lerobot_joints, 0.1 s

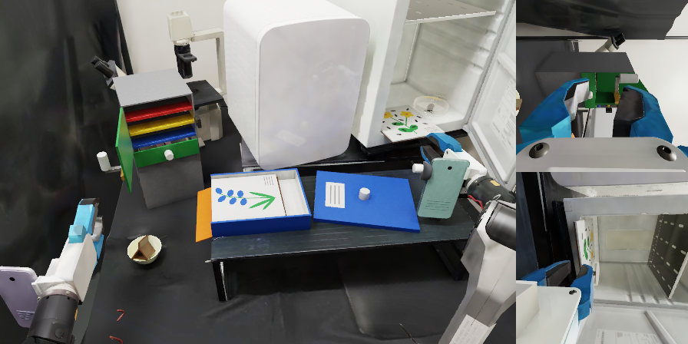R joints -45 100 -59 -71 -60 97, 496 -485 241, 100 8 -4, 4 0 100, 24. L joints 25 44 -21 56 -21 -4, 359 301 224, 100 7 1, -1 1 100, 40. Camera -219 32 744, 79 -9 -61, -12 -99 -1
{"right_j1.pos": -45.2, "right_j2.pos": 99.5, "right_j3.pos": -58.7, "right_j4.pos": -70.6, "right_j5.pos": -59.6, "right_j6.pos": 97.4, "right_grip.pos": 18, "left_j1.pos": 24.6, "left_j2.pos": 43.8, "left_j3.pos": -21.2, "left_j4.pos": 56.5, "left_j5.pos": -20.8, "left_j6.pos": -4.3, "left_grip.pos": 30}

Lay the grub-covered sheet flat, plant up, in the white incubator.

{"right_j1.pos": -43.0, "right_j2.pos": 97.0, "right_j3.pos": -62.9, "right_j4.pos": -77.4, "right_j5.pos": -50.1, "right_j6.pos": 107.4, "right_grip.pos": 0, "left_j1.pos": 25.0, "left_j2.pos": 44.2, "left_j3.pos": -21.3, "left_j4.pos": 57.0, "left_j5.pos": -21.0, "left_j6.pos": -4.8, "left_grip.pos": 30}
